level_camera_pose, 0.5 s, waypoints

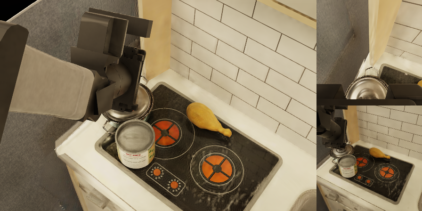R -60 581 423, 20 69 69, 96 1 -28, 20. Camera 636, 0 82 57, 100 0 0
R485645356520569569596501472020

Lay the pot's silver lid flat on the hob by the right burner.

R485644357520568571596501472003
